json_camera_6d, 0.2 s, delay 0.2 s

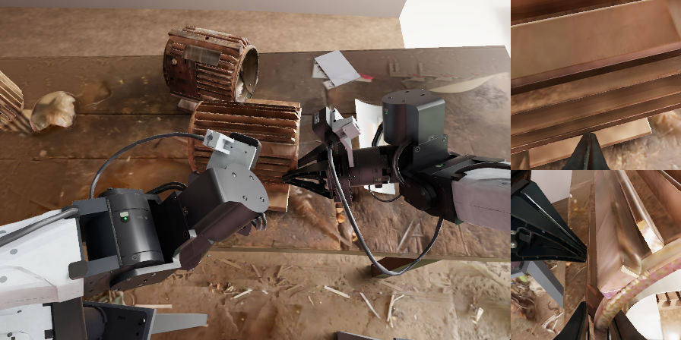R 59 7 463, -94 11 32, 15 -71 69, 15. L -23 21 466, 31 -31 90, 93 31 -21, 0. Camera 554, -5 -46 -89
{"right": {"position": [0.059, 0.007, 0.463], "rotation": [-0.298, -0.698, -0.651, 0.153, -0.708, 0.689], "gripper": 0.015}, "left": {"position": [-0.023, 0.021, 0.466], "rotation": [0.214, -0.898, -0.384, 0.928, 0.310, -0.209], "gripper": 0.000}}

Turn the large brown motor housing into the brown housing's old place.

{"right": {"position": [0.086, -0.031, 0.462], "rotation": [-0.292, -0.676, -0.677, 0.190, -0.735, 0.651], "gripper": 0.000}, "left": {"position": [-0.017, -0.002, 0.466], "rotation": [0.155, -0.894, -0.420, 0.964, 0.230, -0.134], "gripper": 0.000}}
